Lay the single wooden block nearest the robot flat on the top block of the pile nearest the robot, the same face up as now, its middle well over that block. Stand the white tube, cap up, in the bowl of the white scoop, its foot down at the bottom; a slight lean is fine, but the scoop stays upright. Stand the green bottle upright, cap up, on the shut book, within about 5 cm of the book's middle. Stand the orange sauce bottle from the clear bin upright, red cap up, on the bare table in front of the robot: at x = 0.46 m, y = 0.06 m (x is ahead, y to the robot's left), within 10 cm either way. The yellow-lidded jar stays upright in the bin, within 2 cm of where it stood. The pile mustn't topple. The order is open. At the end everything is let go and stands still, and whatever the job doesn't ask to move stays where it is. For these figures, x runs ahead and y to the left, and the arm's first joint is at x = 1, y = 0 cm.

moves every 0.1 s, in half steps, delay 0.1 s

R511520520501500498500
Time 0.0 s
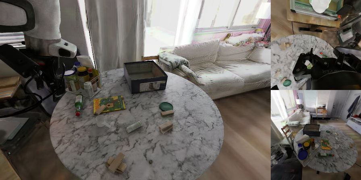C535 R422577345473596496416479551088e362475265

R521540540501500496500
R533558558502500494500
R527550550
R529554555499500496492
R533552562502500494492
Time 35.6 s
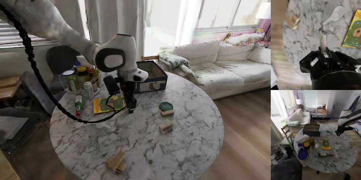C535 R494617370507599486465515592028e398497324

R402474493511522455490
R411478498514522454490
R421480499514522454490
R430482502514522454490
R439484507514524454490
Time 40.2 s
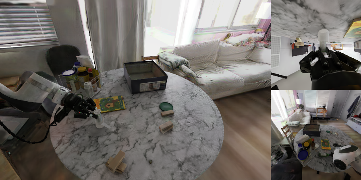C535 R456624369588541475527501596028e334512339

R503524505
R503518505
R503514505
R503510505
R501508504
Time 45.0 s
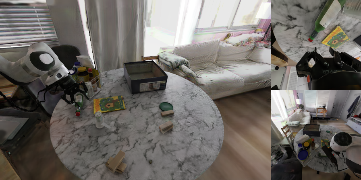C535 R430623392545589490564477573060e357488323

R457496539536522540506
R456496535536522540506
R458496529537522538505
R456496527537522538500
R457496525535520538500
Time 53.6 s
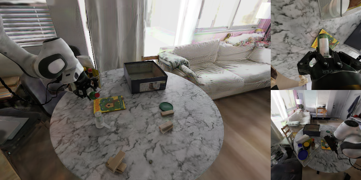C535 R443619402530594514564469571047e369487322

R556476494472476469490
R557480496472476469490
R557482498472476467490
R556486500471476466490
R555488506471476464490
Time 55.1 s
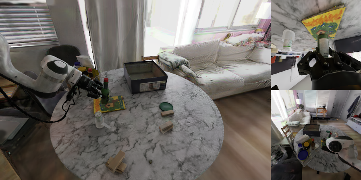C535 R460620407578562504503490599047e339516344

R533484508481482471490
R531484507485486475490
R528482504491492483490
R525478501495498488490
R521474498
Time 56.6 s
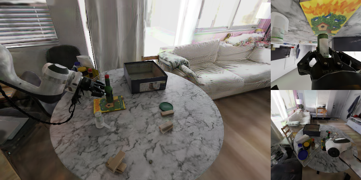C535 R466618409587548507492500600047e332530347

R495506494
R497504495
R499504498
hold
hold
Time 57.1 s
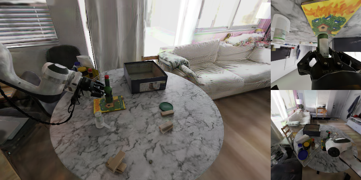C535 R465618408587550507492501600047e332529347

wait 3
R499510502
R499520502
R499526502
R501524504
R505520506
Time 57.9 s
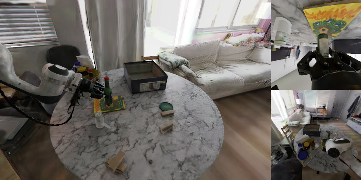C535 R464621408586551506492502600047e333529347

R508518509
R510520509506500495490
R509522511506500495490
R509520511506500495490
R511514514506498493490
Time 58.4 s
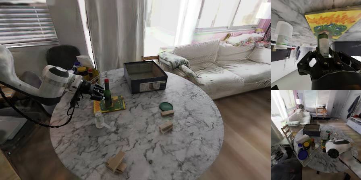C535 R463624407585552505492503600047e333530348

R511510514506498493490
R511506514506498493490
R510506516506498493490
R508506515507500496490
R509504513506498495490
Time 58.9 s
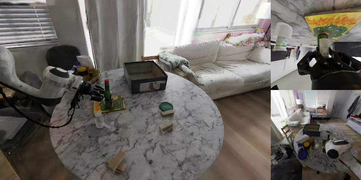C535 R464625407586551505492503600047e333531348

R508504509503498497526
R508502502503500497526
R506498500501500498526
R500500500500500500519
R498500499499500502509
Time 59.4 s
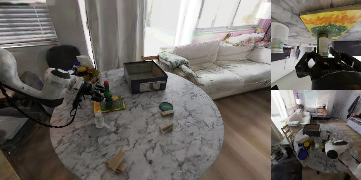C535 R465625409587549507492501600068e332535349

R496500499
R497500497
R497502497
R497502497
R497502497
R497502497
R497502497
R497502497
R497502497
R497502497
R497502497
R497502497
R497502497
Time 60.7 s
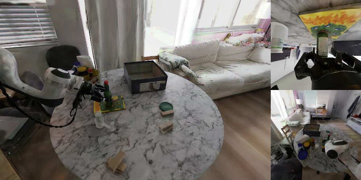C535 R465625409587549507492500600073e333534349

R497502495
hold
hold
hold
hold
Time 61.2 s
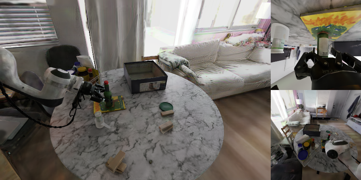C535 R465626408586550507492500600073e333534349

hold
R460472501498496501500
R421444499497494503500
R404404507492484512500
R401372510487476521500
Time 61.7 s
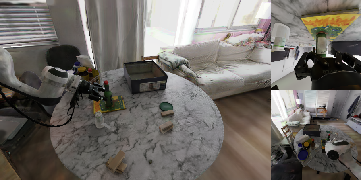C535 R460623410585551509489501599073e332529346

R423354514483470528493
R443350516481468536493
R451358531480468540492
R448368549480466544500
R437398569485468543494
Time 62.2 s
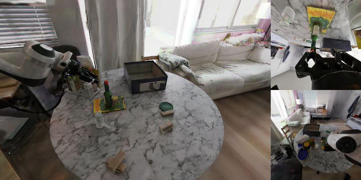C535 R448598416575563518468511594064e338501330

R435420585488468540500e637410420
R443444577490474533500
R448470576487474529500
R448496576482472526500
R461512559484480518500
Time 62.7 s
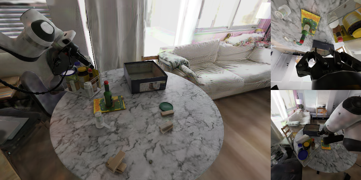C535 R438584430553580527446507584059e361484317

R467524555482478518494
R469536549480478519494
R475538541480482517500
R480544538480482517500
R483552535481482515500
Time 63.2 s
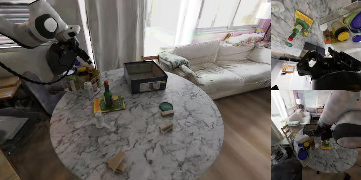C535 R431582440536589529432504573053e366485319

R486560533481484515500
R489562528482488511500
R491564524482490511494
R491566522482492511494
R489568522482492511495
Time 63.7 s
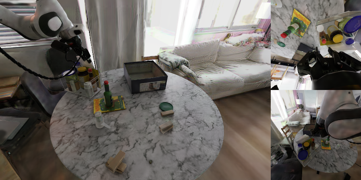C535 R428583444524593528423501563049e369487322

R492568520482490511500
R490570520483490514500
R493568517484494510500
R496564513488500507500
R495562509488502505500
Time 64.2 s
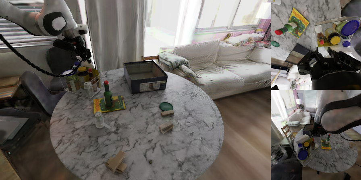C535 R427584447517595526417499556046e371489325

R494562507488504505500
R494562505489504503500
R497560503489506503500
R497558503491504502500
R499548502491504502500
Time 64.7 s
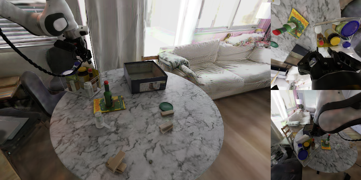C535 R426587448515596524417499556046e371491327

R502532501494504500500
R502516499
hold
R499494498
R497492495
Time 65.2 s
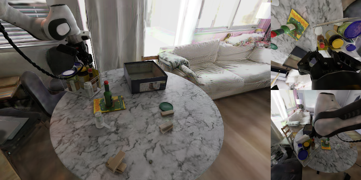C535 R426593448515597521418501557046e371494331

R497494495
R498496493
R498496493
R498496493
R498496493
R498496493
R498498493
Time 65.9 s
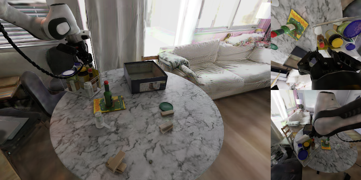C535 R426592449515597521418501558046e371494331

R498500493
R500502494
R499502496
hold
hold
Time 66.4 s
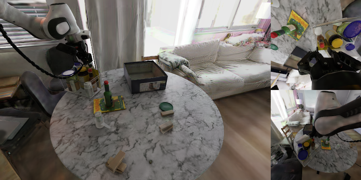C535 R426592448515597520419500558046e371493330

hold
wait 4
R505520504
R506540508
R507556512
R507562517
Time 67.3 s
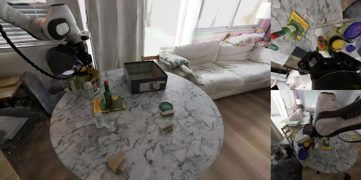C535 R426594447515597520418501558046e371493330

R506554521
R506548523
R505542525
R505538525505500504500
R506532523505500504500
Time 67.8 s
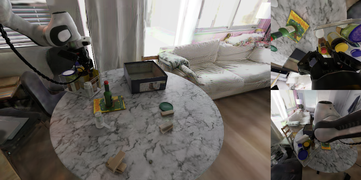C535 R427601447517597518418503558046e371496333

R506532523505500504500
R506532523505500504500
R504532522505500504500
R504534522506498502500
R504528522506498502500
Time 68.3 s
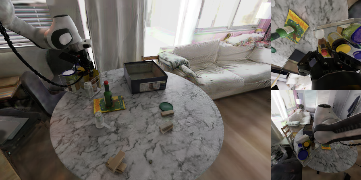C535 R427605447517597519419503558046e371497334

R504524520505498504500
R505518518505498504500
R505514518505498504500
R505514518505498504460
R502514520505498504460
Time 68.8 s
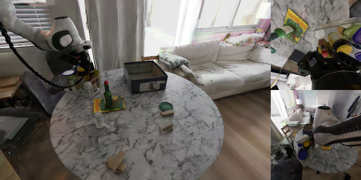C535 R427606447517597519419502558044e371498335

R504514516503498503460
R504510514502498501468
R503506509500500500475
R502506507500500500475
R501506504500500500476
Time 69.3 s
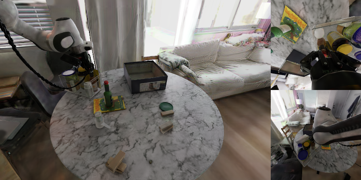C535 R427607449515597521418500558025e372499336

R499506502
R499506502
R500506500
R500506500
R499506498
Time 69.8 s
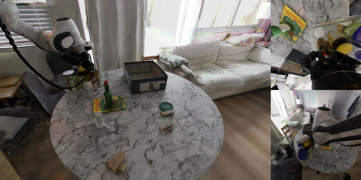C535 R427607450515596522418500557025e372499336

R499506498
R499506498
R499504498
R499504498
R499506498
R499504498
R499504498
R499504498
R499504498
R499504498
R499504498
R499504498
R497456497
R494408498
R492360500
R492318500
R495340490
R493334481499500498490
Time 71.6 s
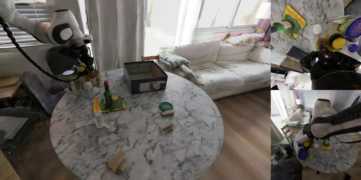C535 R426595453514597522417499556025e372497334

R493334475497498497490
R492330450497496497490
R494364450
R493366427499496498490
R491398405499494498490
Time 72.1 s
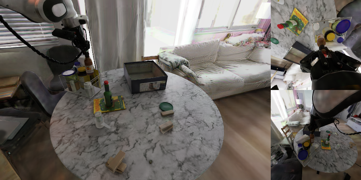C535 R425572451513596523415499553025e372490326

R489420384499494498490
R485438368498492499490
R483454384498494501490
R481464382499494502490
R480472379500492500490
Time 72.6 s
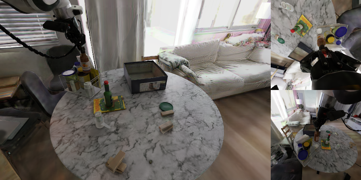C535 R425563438514597522414501551025e372482312

R482478373502492501490
R482478392504494499490
R481494396506494500490
R481510396506494500490
R480524394506492500490
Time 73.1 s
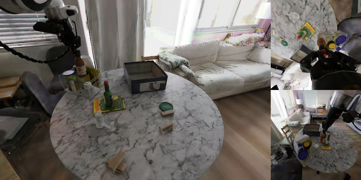C535 R423563422513597521412502547025e374477298

R483518409506494502490
R482524413506494502490
R484530416506494500490
R483542411506492500490e508494411
R485530426506494500490e505496422
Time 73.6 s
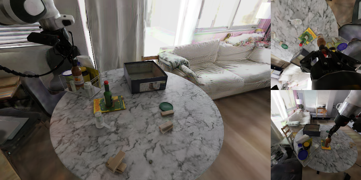C535 R422572409512597521410502543025e376475287

R486534427506492500490
R486536429506490500490
R486538429507490498490
R485544426507488498490
R483548424506488500490
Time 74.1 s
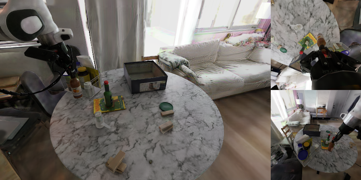C535 R421583399511597521409501540025e376475282

R485532439508488500490
R486530442508488500490
R486526448508488500490
R487516454506490500490
R485514458506490500490
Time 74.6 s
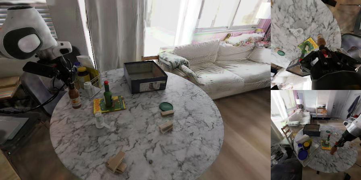C535 R420594390509597522406501535025e377475279

R486510462506488500490
R488506465508488500490
R488502469508490500490
R487498473508492500490
R486496477508492500490
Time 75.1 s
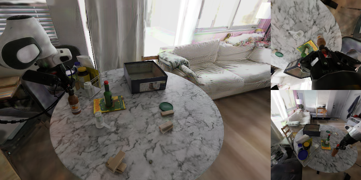C535 R420600385509597522405501531025e378475279

R486496477506492500490
R486496477506492500490
R486496477506492500490
R487492481508492500490
R488488486508494500490
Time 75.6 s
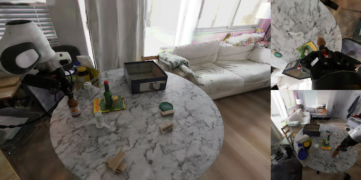C535 R420602383508597522404502529025e378475279

R489484488508494502490
R486482490506496502490
R486482492506496502490
R483482493506496502490
R485482493506498502490
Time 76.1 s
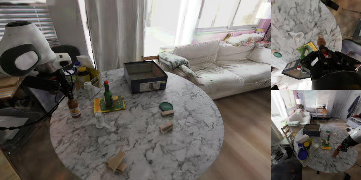C535 R420603382508597523404502527025e378475278

R489482497506498502490
R492486498
R496492501
hold
hold
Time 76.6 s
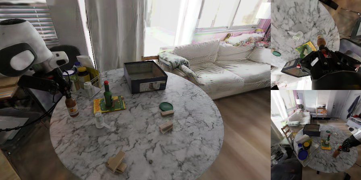C535 R418600381507596526403500525025e379475273

R503504503
R503504503
R504504501
R504504501
R504504501
R504504501
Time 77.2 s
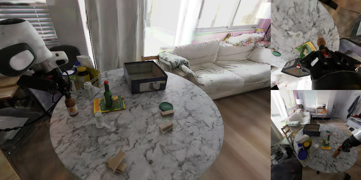C535 R418600381507596526403500526025e379475272

R503504503
R503502503
R503500503
R505498506
R503496505
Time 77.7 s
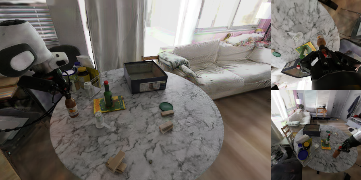C535 R418601381507596525403500526024e379475273

R501498502
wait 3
R500512500
R500520500
R500528500
R501526502
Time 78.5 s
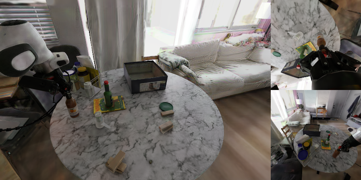C535 R418602381508597525403501526024e379475275

R500526500
R500524500
R500524500
R498524499
R499522498
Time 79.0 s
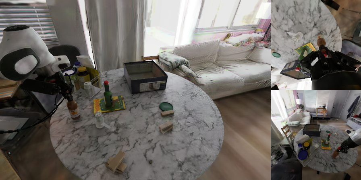C535 R418606381509597524404502526024e379475279

R499516498
R499510496
R499506496
R499502496
R497502495
